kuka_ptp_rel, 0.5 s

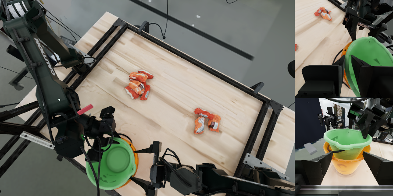R joints 28 102 40 47 1 -1, -210 -34 148, -42 87 -27, 90 44 0, 80. L joints -33 96 68 -27 -26 -58, -172 65 165, 7 -68 -73, -85 -42 32, 13. Camera -119 -28 703, 24 16 -96, 54 -84 0

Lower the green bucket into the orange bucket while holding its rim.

R: PTP_REL {A1 0.03, A2 -4.53, A3 -4.25, A4 -0.26, A5 0.04, A6 0.01}
L: PTP_REL {A1 0.11, A2 0.15, A3 -0.94, A4 1.14, A5 0.07, A6 0.11}
L: GRIP(0.0)
